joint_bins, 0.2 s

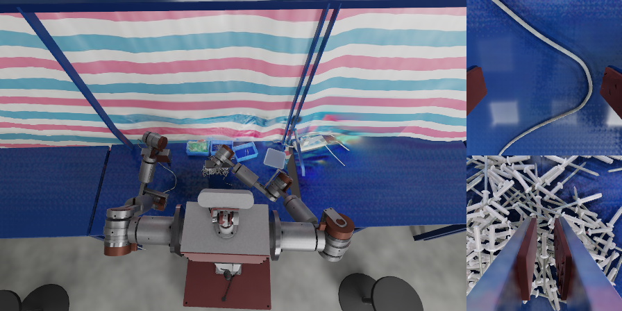R joints 151 -113 -142 -47 18 87 50, 512 82 28, 39 2 -92, 7 -100 0, 11. L joints -115 -88 105 -109 -12 133 -20, 460 422 107, -2 0 -100, -1 -100 0, 84. Camera -176 -26 1421, 48 1 -88, 4 -100 1

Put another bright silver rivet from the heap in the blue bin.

128 128 128 129 128 127 128 31 128 128 128 128 128 128 128 255
